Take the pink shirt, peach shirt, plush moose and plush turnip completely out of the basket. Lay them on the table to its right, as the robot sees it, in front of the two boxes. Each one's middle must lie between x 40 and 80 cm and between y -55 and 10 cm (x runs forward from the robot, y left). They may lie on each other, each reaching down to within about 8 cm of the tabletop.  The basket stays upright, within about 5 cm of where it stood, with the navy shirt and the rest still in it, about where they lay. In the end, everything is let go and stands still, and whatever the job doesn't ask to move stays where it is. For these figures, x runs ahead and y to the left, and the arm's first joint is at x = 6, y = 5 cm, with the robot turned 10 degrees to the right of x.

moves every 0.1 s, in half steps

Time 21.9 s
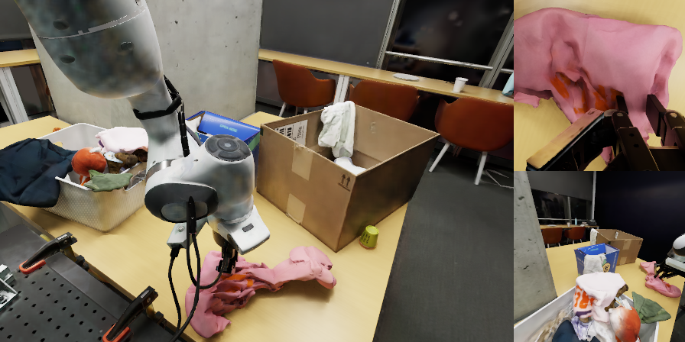C531 R496636367503598519514481597026e438483315

R494504500
hold
hold
hold
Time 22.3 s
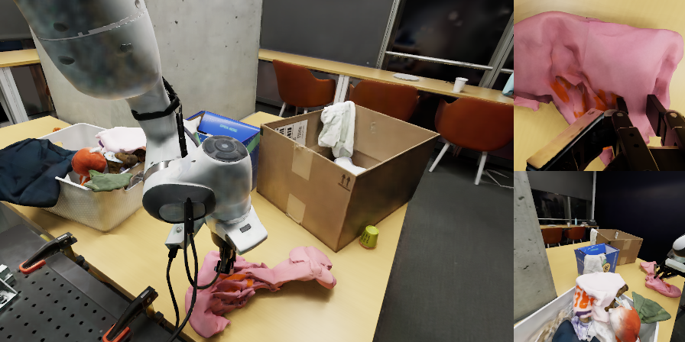C531 R496637367503598519514481597026e438483316

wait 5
R502474494
R499450489
R497416484
R490388478
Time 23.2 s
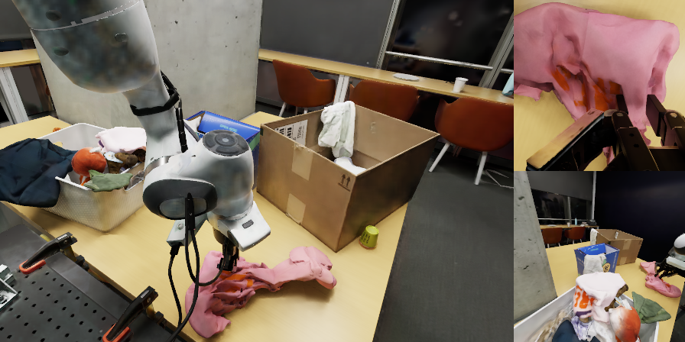C531 R498632366505598519513481597026e435480315

R469362486497496503500
R451348495496492505500
R419358522492486504537
R397376545492482506537
